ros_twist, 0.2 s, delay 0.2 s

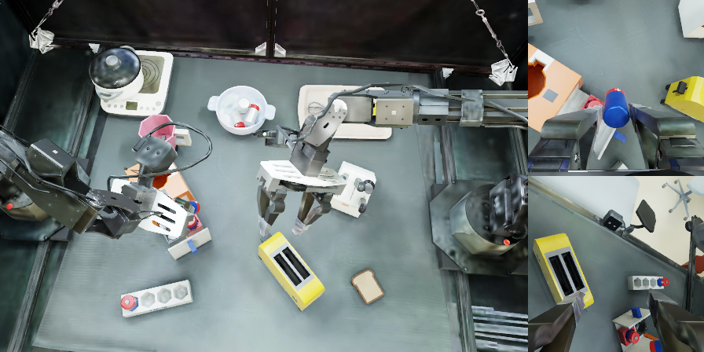R -98 -49 219, -61 31 -73, -23 81 54, 59. L -54 129 160, 39 -40 -83, -40 -88 24, 26. Camera -305 -25 877, 41 1 -91, 7 -100 2

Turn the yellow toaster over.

right_twist: {linear: {x: -0.042, y: -0.032, z: -0.062}, angular: {x: -0.12, y: -0.68, z: 0.12}}
right_gripper: {position: 0.060}
left_twist: {linear: {x: -0.008, y: 0.037, z: -0.032}, angular: {x: 0.32, y: 0.33, z: 0.16}}
left_gripper: {position: 0.000}
